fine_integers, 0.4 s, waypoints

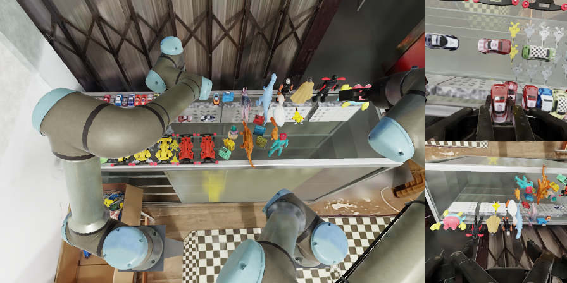R 379 -368 436, 48 0 -88, -1 100 -1, 87. L 650 178 53, 0 0 -100, -9 100 0, 28. Camera -13 55 1033, 40 -2 -92, -2 -100 1
37937,-36782,43641,-160,26385,-62,8717,65041,17759,5333,-1390,31339,-7,2775

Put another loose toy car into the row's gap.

37938,-36782,43645,-160,26384,-62,8717,65211,16020,5194,91,31366,-5,2605
